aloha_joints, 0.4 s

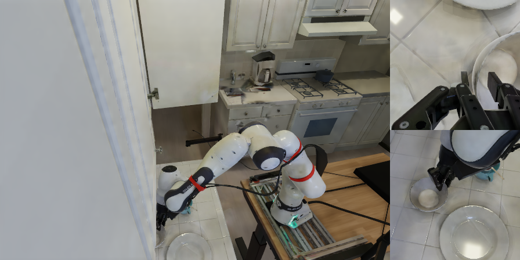R joints -2 33 -7 -107 36 148 12, 676 -75 55, 24 21 -95, 73 61 32, 31. Camera 656 510 1082, -21 -77 -60, -96 26 0
[-0.033, 0.583, -0.130, -1.869, 0.624, 2.589, 0.216, 0.36]

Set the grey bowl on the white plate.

[-0.033, 0.584, -0.128, -1.874, 0.625, 2.600, 0.213, 0.00]
